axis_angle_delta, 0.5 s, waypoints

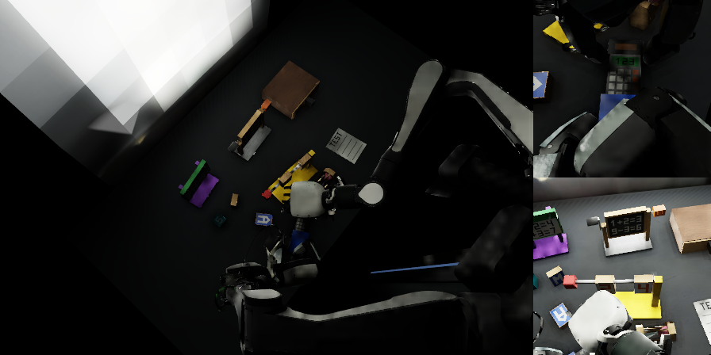R 286 98 15, -23 45 -86, 89 46 1, 45, tips -48 -106 67, -48 -36 73, -30 -74 2, -42 -74 -12, -52 -71 -29. L 244 179 19, 35 -61 -71, -87 -50 0, 45, tips 9 -104 79, 10 -34 81, 18 -73 14, 36 -72 6, 55 -70 -2. Camera 239 317 1011, 19 -21 -96, -76 -65 0

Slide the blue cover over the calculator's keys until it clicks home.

right rotation: -0.15 0.99 -0.02 0.7; gripper: 0.0; thumb: 0.0 0.0 0.0
left position: 0.4 -0.9 0.0; rotation: -0.50 -0.86 -0.12 0.6; gripper: 0.0; thumb: 0.0 0.0 0.0; index: 0.0 0.1 0.0
